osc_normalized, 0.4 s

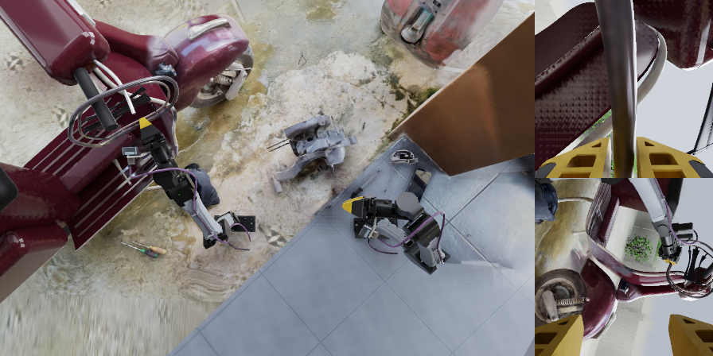R 63 -139 537, 9 98 -19, -18 21 96, 49. L 304 489 687, 82 38 44, -25 -45 86, 11. Camera 0 6 1558, 15 11 -98, 1 -99 -11

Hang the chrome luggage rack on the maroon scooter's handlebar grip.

[0.000, 0.000, 0.000, 0.000, 0.000, 0.000, -0.08, 0.038, 0.019, -0.042, -0.011, -0.013, -0.001, 1.00]
